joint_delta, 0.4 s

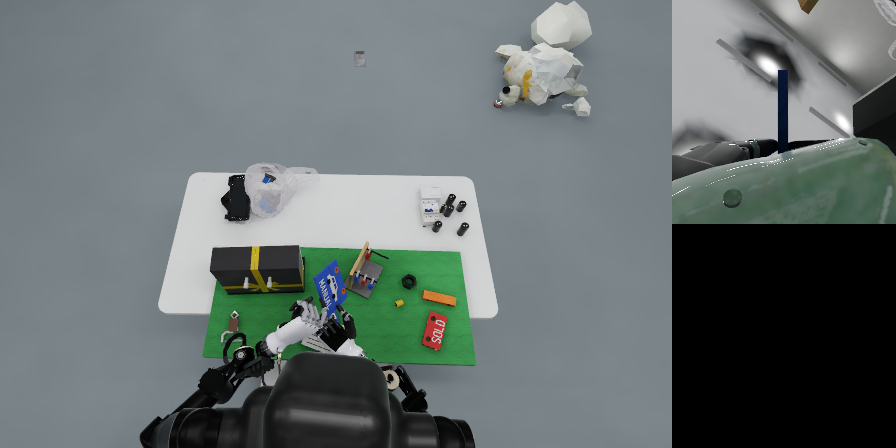R joints -11 -8 48 103 33 5 -8, 328 -14 240, 92 1 38, 22 80 -56, 7, tips -55 119 182, -63 155 201, -63 120 151, -83 124 141, -103 129 132. L joints 3 19 -50 -108 -126 30 29, 319 38 317, 87 -42 -24, -22 -79 57, 24, tips 36 115 188, 39 176 198, 43 126 147, 64 131 139, 85 135 132. Camera 34 -18 1286, 47 1 -88, 4 -100 1

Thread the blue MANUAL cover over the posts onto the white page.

R500500500500500500500493t500499500i500500500 L512525510480502486513505t500501500i500500500m500500500
